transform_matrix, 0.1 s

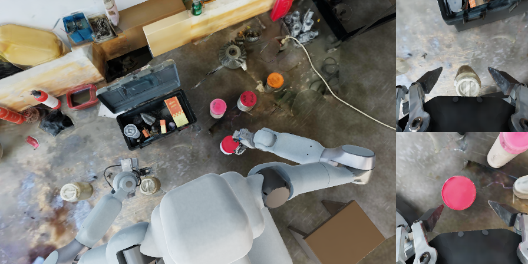R 207 -309 148, 22 19 -96, 66 -75 0, 101. L 278 228 217, 21 -6 -98, -24 -97 0, 101. Camera 101 -19 1476, 18 -9 -98, -42 -91 0
right matrix: 0.716 0.664 0.215 0.207 0.635 -0.748 0.191 -0.309 0.288 0.000 -0.958 0.148; gripper: 0.101
left matrix: 0.948 -0.239 0.209 0.278 -0.232 -0.971 -0.056 0.228 0.217 0.005 -0.976 0.217; gripper: 0.101

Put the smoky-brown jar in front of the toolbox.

right matrix: 0.703 0.689 0.176 0.200 0.668 -0.725 0.168 -0.307 0.244 0.000 -0.970 0.140
left matrix: 0.960 -0.246 0.134 0.249 -0.244 -0.969 -0.035 0.230 0.139 0.000 -0.990 0.209
